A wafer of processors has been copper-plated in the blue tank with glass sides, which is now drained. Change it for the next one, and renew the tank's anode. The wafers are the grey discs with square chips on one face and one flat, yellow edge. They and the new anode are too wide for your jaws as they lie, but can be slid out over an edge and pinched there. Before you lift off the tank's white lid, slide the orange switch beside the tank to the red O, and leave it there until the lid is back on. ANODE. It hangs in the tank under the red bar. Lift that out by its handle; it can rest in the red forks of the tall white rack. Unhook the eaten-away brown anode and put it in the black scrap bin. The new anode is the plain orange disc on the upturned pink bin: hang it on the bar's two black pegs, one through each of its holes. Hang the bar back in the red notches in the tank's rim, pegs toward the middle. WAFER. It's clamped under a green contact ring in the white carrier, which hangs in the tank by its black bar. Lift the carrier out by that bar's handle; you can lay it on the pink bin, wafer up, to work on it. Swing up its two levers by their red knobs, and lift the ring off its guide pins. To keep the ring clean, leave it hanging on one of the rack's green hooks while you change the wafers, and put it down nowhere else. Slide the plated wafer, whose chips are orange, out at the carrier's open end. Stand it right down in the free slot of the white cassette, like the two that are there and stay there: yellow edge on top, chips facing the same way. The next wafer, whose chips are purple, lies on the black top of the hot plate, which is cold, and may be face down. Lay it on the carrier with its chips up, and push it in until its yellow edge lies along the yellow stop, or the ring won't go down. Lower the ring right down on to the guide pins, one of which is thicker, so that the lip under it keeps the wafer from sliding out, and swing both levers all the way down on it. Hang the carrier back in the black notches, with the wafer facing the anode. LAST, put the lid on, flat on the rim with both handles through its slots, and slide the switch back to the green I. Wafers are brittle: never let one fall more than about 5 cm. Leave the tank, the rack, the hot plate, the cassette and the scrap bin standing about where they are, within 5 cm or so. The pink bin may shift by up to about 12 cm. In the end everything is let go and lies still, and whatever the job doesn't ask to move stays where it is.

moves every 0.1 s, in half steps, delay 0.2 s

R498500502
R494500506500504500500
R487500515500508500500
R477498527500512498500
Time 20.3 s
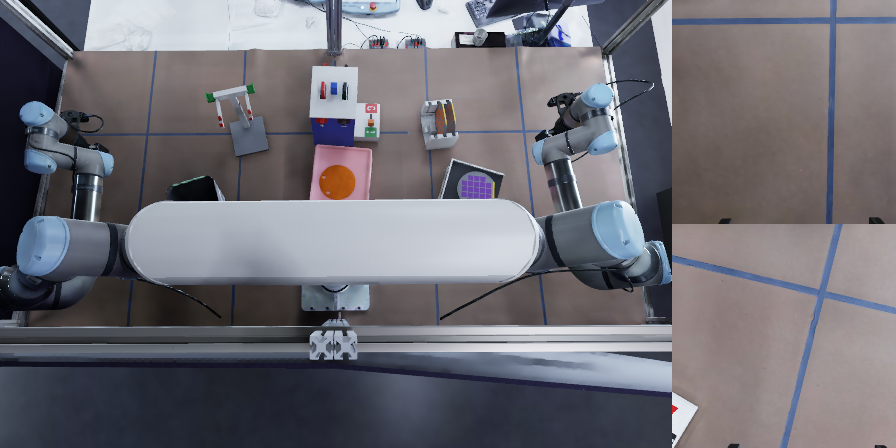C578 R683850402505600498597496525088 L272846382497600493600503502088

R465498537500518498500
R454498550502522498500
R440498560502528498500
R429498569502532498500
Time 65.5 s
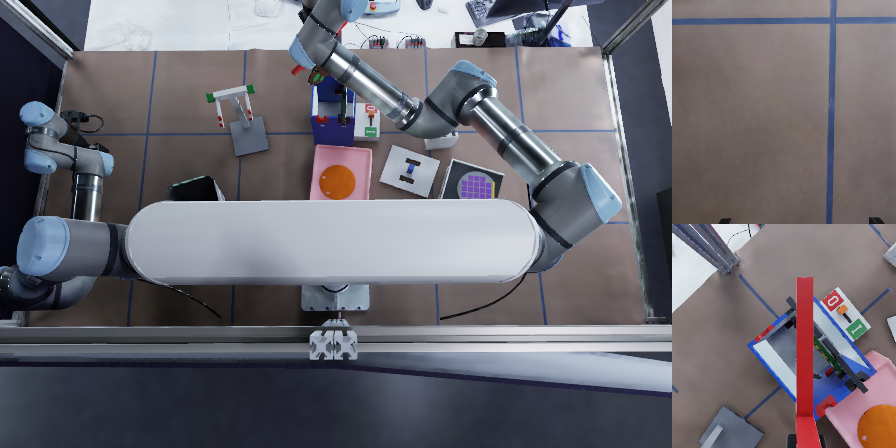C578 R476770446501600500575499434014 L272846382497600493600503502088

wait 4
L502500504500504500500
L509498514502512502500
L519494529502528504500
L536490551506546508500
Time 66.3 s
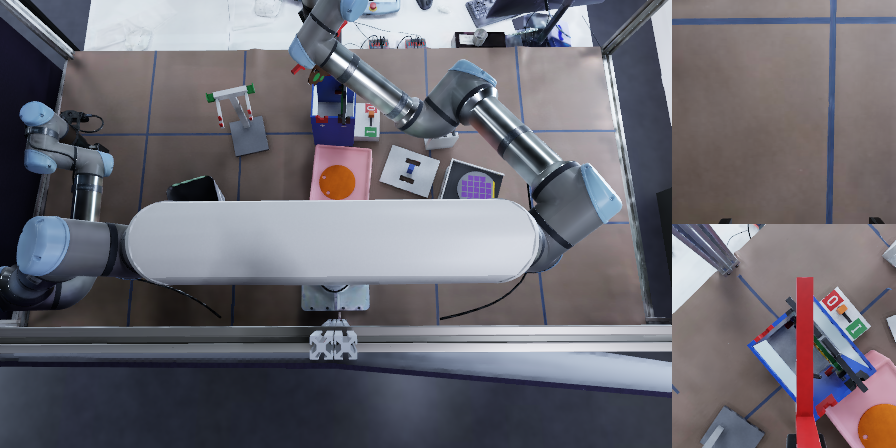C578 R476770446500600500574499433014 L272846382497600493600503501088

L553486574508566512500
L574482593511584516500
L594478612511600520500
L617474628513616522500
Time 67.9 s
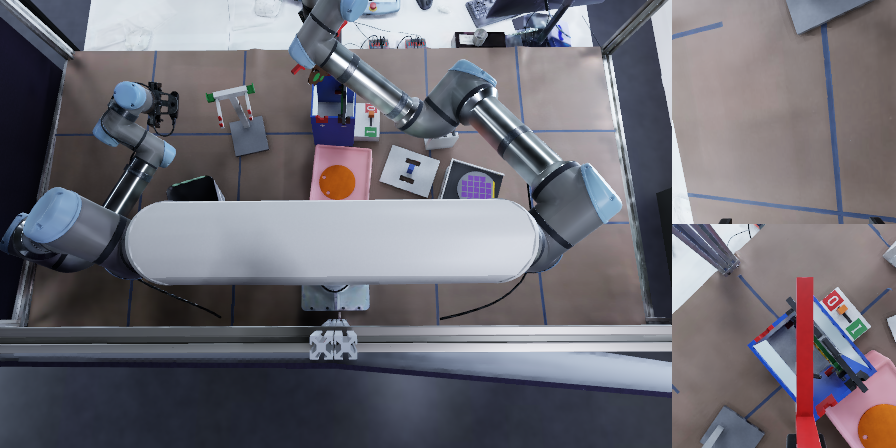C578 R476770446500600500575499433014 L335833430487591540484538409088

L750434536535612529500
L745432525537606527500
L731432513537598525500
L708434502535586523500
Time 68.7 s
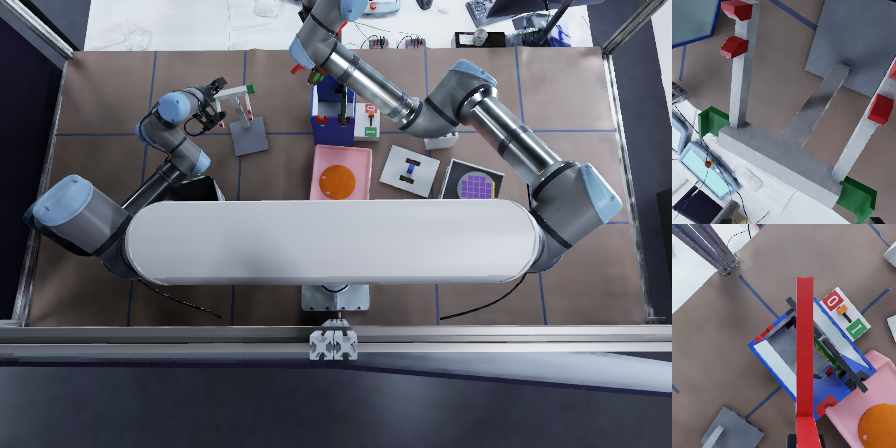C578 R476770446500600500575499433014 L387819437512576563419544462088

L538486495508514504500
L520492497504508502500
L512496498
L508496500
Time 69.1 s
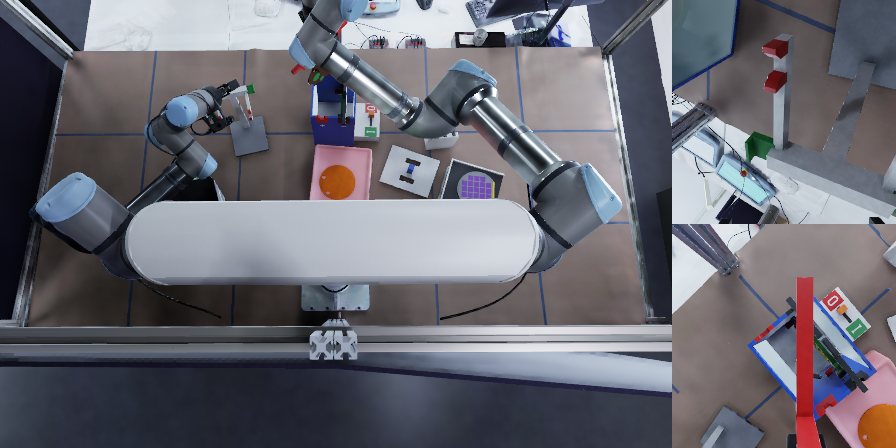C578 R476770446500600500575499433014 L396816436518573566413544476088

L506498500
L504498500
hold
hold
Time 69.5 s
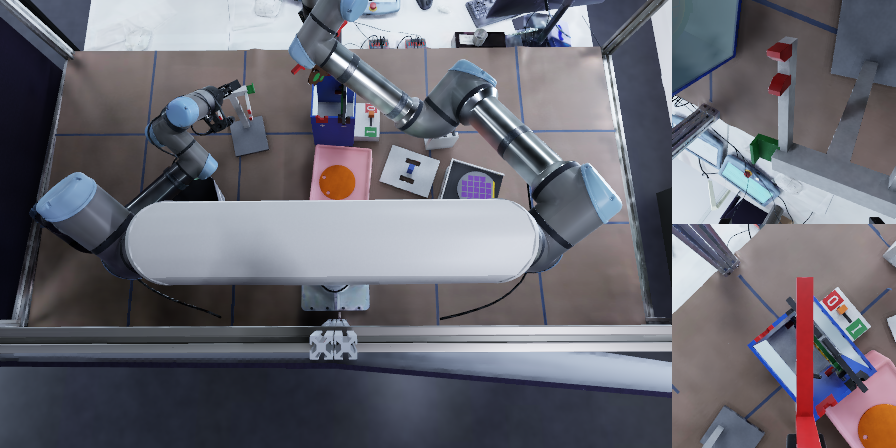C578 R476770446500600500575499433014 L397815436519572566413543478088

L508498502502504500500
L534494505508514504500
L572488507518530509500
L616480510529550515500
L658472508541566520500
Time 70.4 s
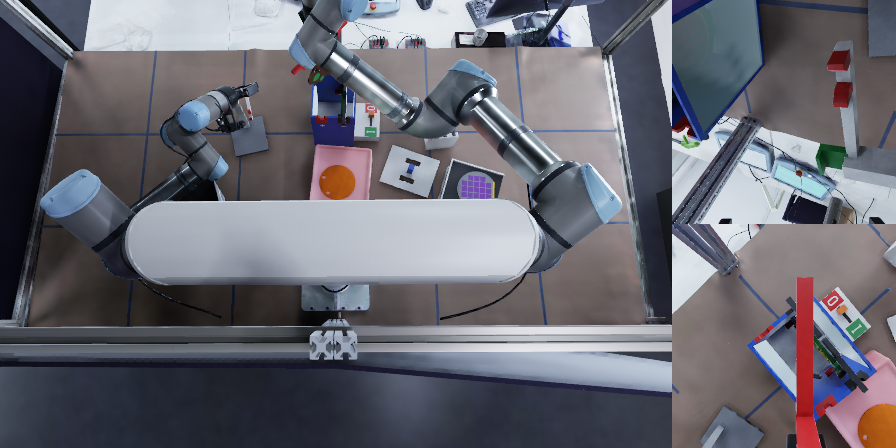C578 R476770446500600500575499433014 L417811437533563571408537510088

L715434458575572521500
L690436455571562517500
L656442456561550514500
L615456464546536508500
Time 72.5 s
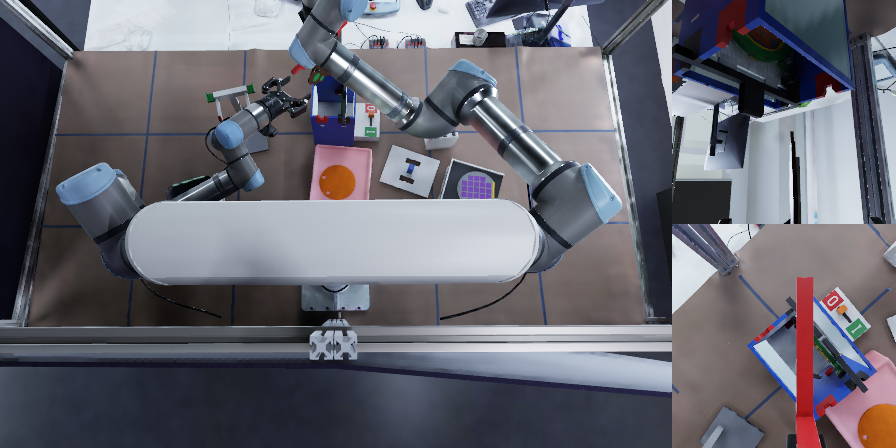C578 R476770446500600500575499433014 L462798429564531571426501567083

L519510517500500500470
L517506513500500500484
L515506513500500500486
L512506512500500500492
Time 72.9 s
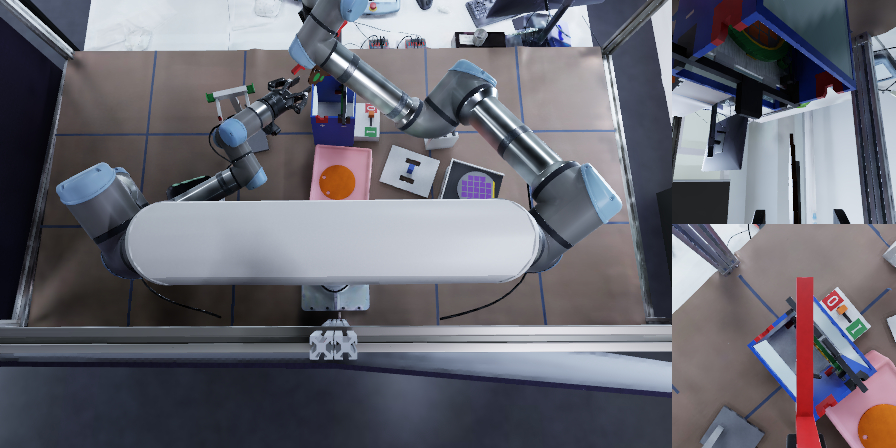C578 R476770446500600500575499433014 L464799431563531571425501566045

L512504512
L510504512
L510504510
L508502510
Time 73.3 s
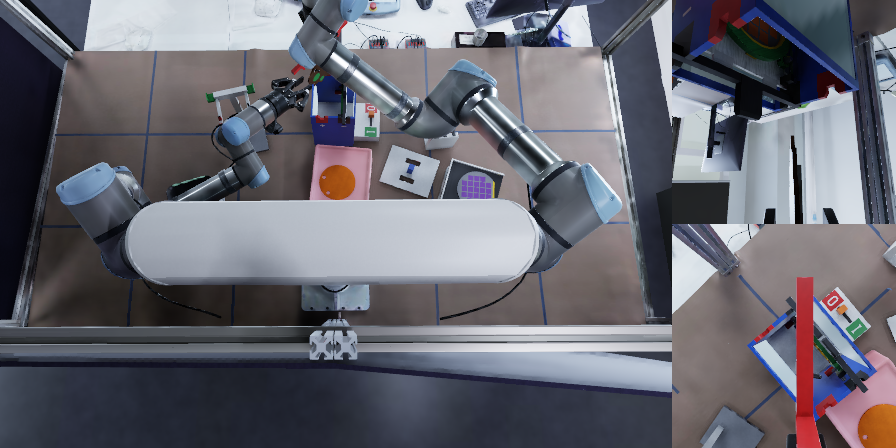C578 R476770446500600500575499433014 L465800433563532571425501566034

L508502508
L506502508
L506500508
L506500508
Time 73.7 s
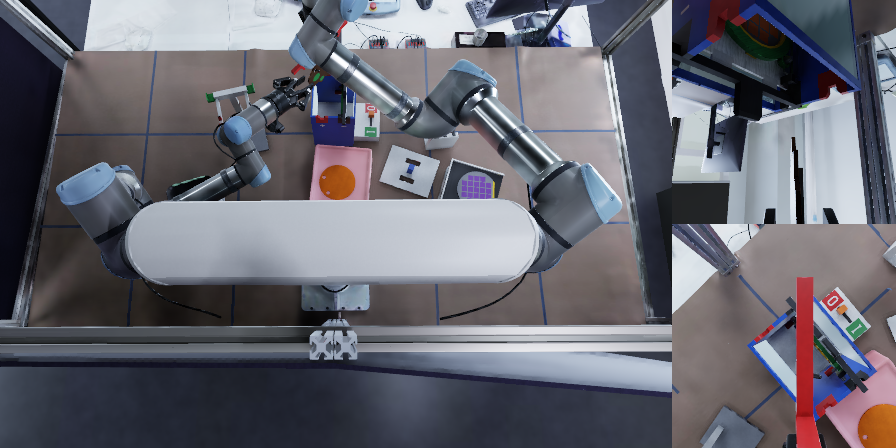C578 R476770446500600500575499433014 L466801434563532571425501566034

L506500508
L506500506
L506500506
L504500506
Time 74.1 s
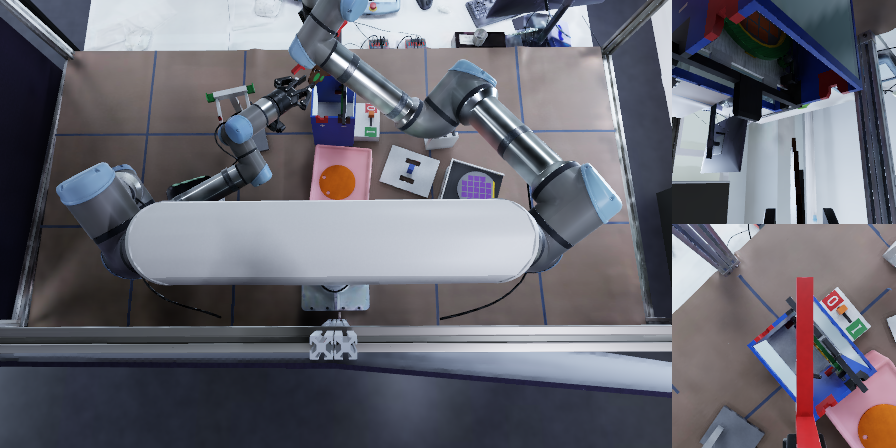C578 R476770446500600500575499433014 L467801435563532571425501566034

L504500506
L504502506
L506500506
L506500506
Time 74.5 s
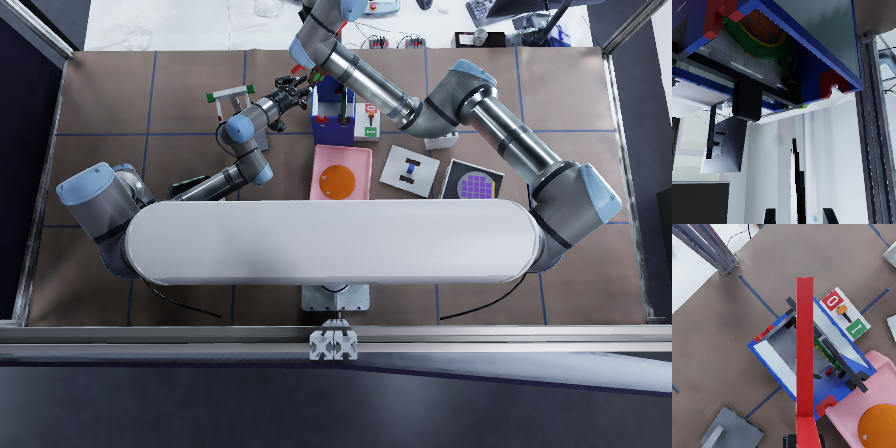C578 R476770446500600500575499433014 L468801435563532571425501566034

L504500506
L502500504
hold
hold
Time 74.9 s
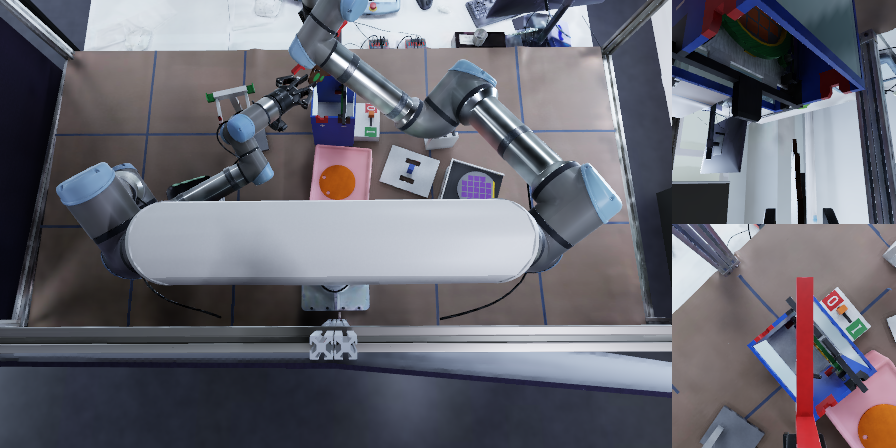C578 R476770446500600500575499433014 L468802436563532571425501566034

L500496500500500500466
L500496500500500500466
L500496500500500500466
hold
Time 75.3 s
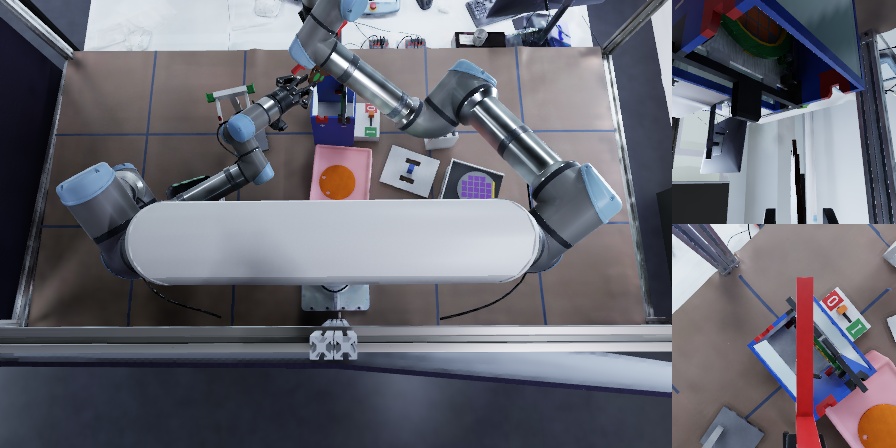C578 R476770446500600500575499433014 L469802436563532571425501566034

L500498500500500500475
L500498500500500500489
L500500500500500500495
L500500500500500500495
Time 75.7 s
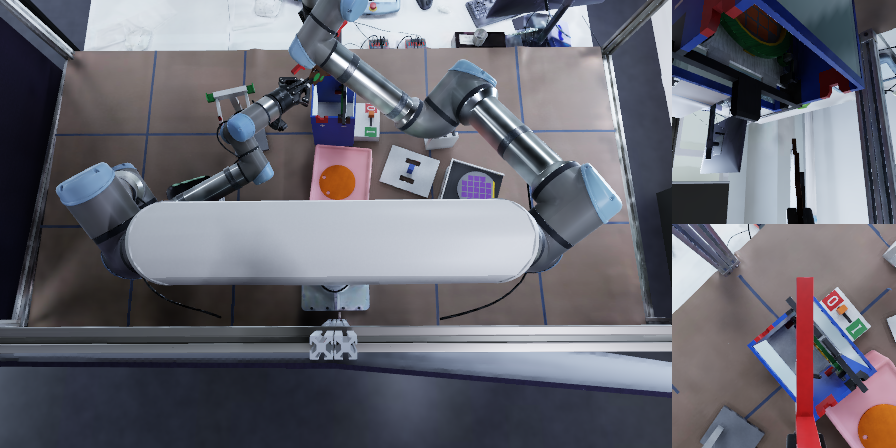C578 R476770446500600500575499433014 L468801436563532571425501566005

L500498500500500500495
L500494500
L504490496
L508488494
L510488492
L512488490
L514488487
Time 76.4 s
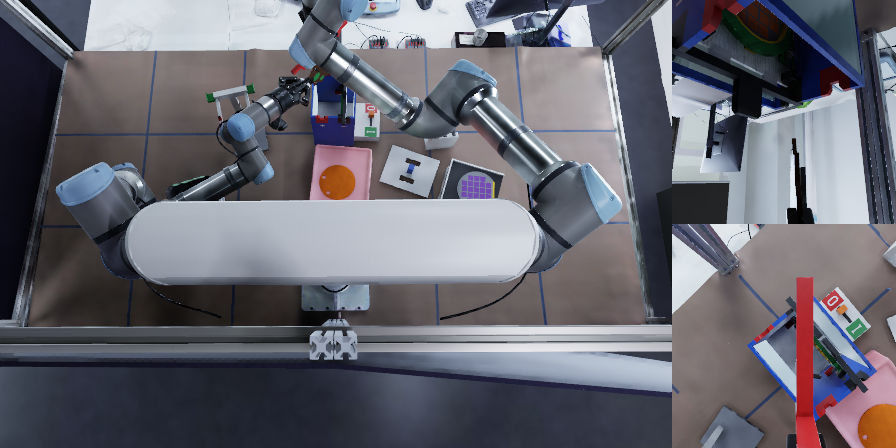C578 R476770446500600500575499433014 L469800436563532571425501566005

L515488485
L521484481
L525482479
L527480475
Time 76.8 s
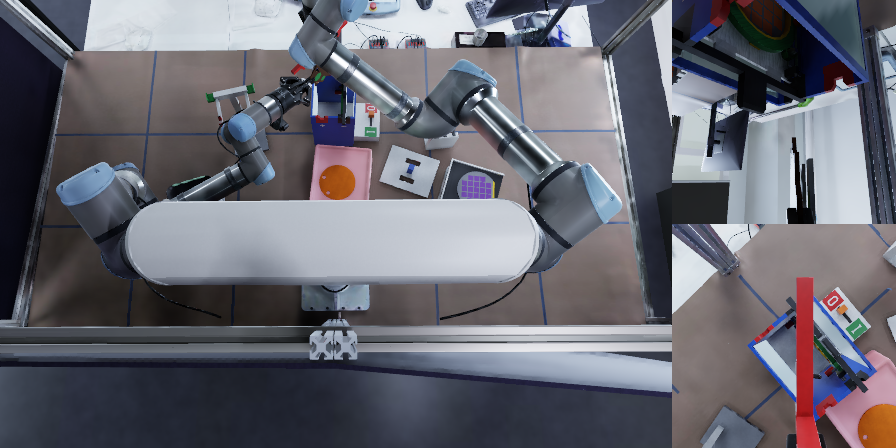C578 R476770446500600500575499433014 L470799435563532571425501566005

L529478473
L523474471
L517470471
L511476478
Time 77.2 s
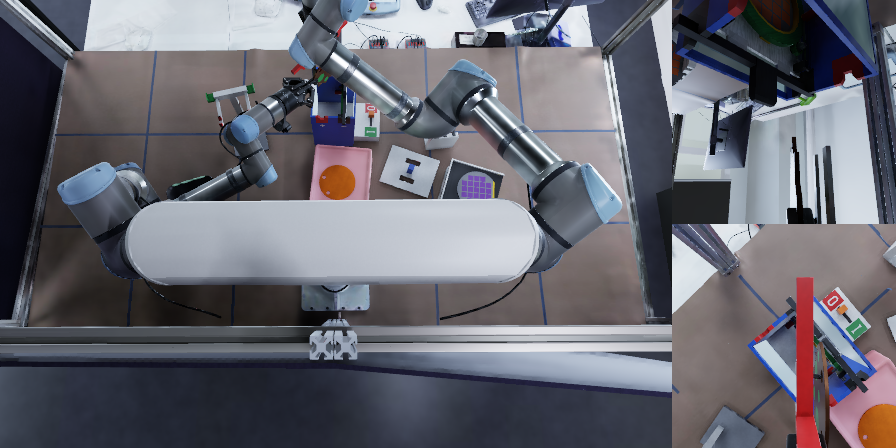C578 R476770446500600500575499433014 L473796432563532571425501566005

L507484484
L504490490
L504496494
L502500496
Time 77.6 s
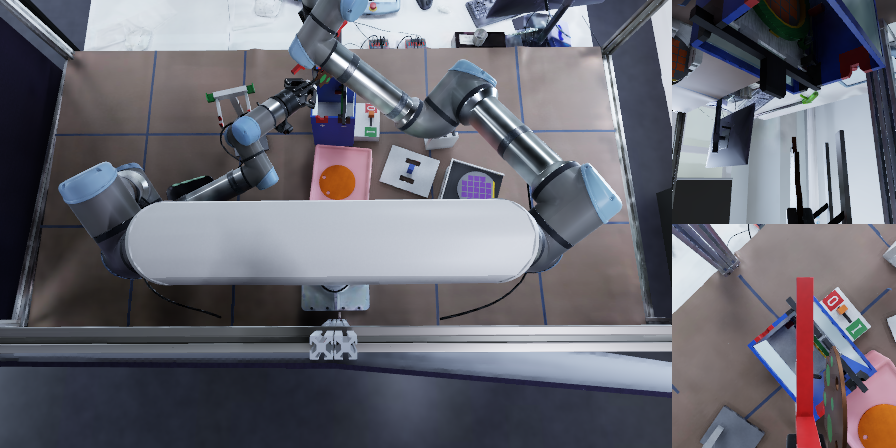C578 R476770446500600500575499433014 L474793430563532571425501566005

hold
hold
hold
hold
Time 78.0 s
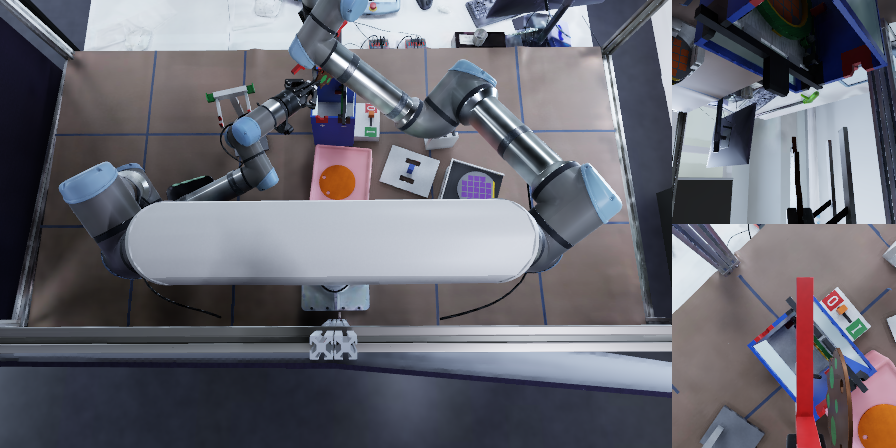C578 R476770446500600500575499433014 L475792429563532571425501566005

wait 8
L496498492496500498495
L481500471488498496495
L459500436474496491495
L434496394459494486495
L410492353445492482495
L391486318431488479495
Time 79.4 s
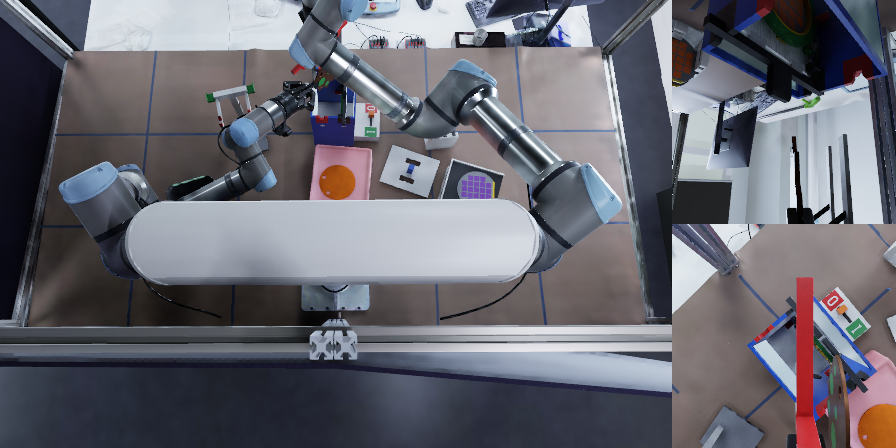C578 R476770446500600500575499433014 L472793426563534570425505566005

L376476293423484477495
L367464279419480477495
L397468326437482482495
L399460330439482484495
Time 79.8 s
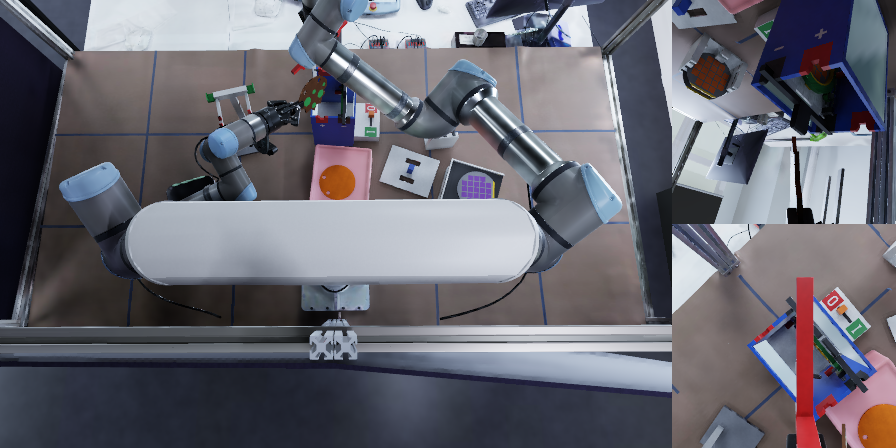C578 R476770446500600500575499433014 L460791406564546562423528558005

L408458341443482486495
L414456351447482488495
L431462379458484492495
L453472416470490495495
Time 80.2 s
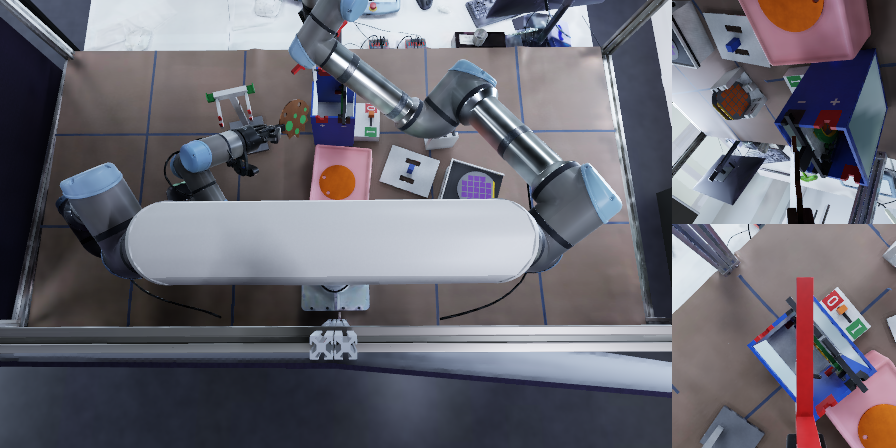C578 R476770446500600500575499433014 L447787385563557553422547542005

L472482449482494497495
L487490472490496498495
L493494486
L498496494
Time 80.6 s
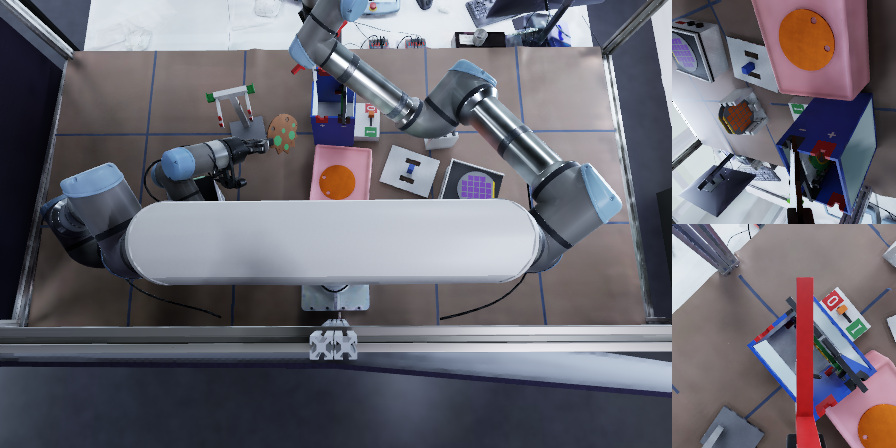C578 R476770446500600500575499433014 L441784374562563548422554531005

L500498496
hold
hold
L492508498496498502495
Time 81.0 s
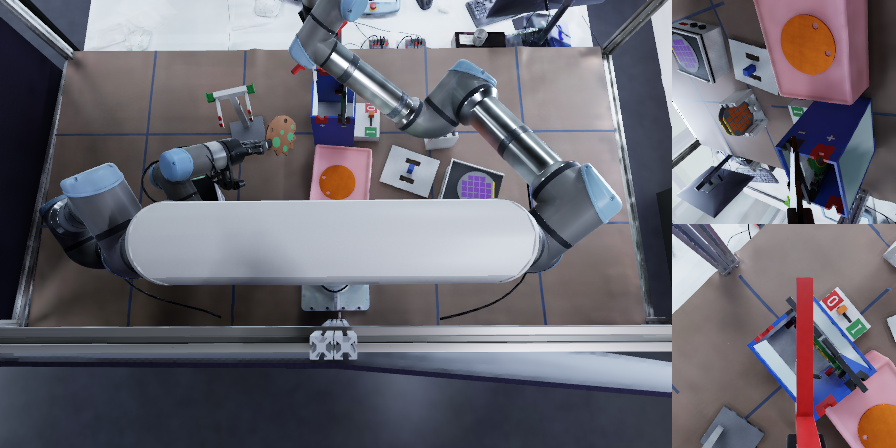C578 R476770446500600500575499433014 L440783373561563547421555529005

L466532497486488507495
L428562493470472513495
L379596483453452520495
L331622469437430526495
L284638450425410533495
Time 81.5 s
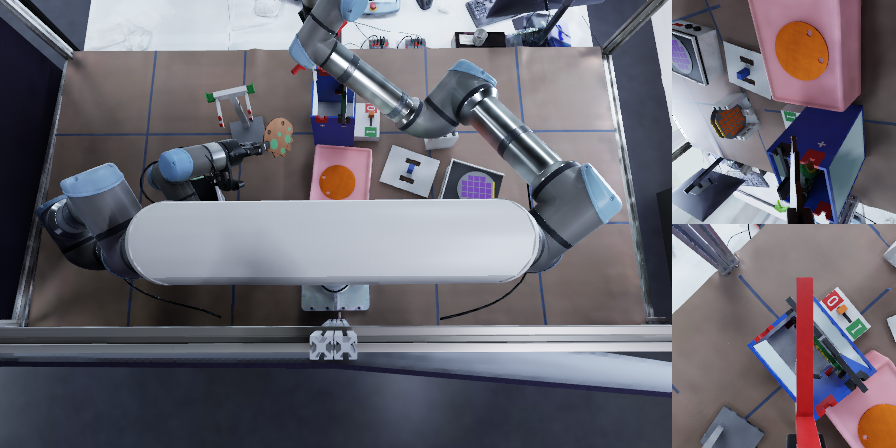C578 R476770446500600500575499433014 L437786372558567546419554522005

L320608455441424528495
L295604438437412530495
L279594418439400534495
L256586395437388538495
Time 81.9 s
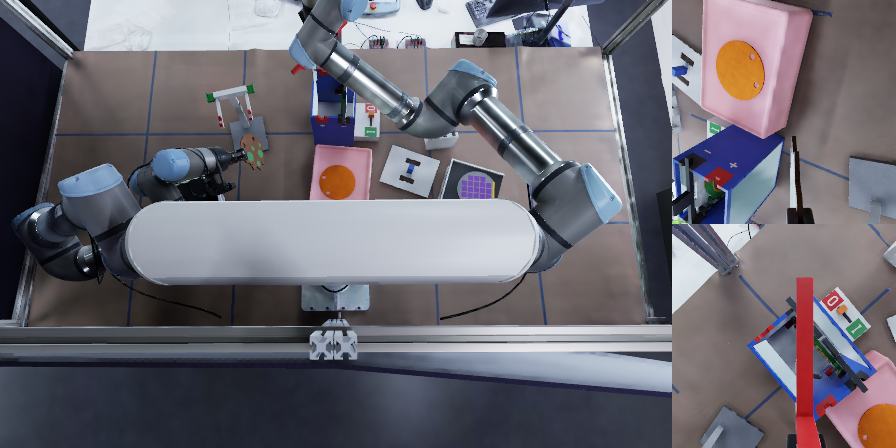C578 R476770446500600500575499433014 L415801367535585540412545482005

L302564412451408532495
L304548402455406534495
L320532399463410533495
L336522400467416531495
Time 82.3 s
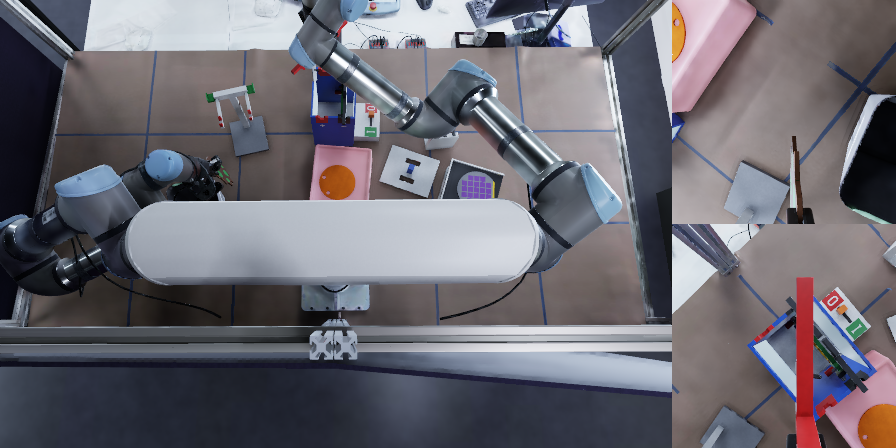C578 R476770446500600500575499433014 L389812357508596526424523439005

L369514415475432527495
L412506441483452519495
L447502464490472510495
L473500481494486506495
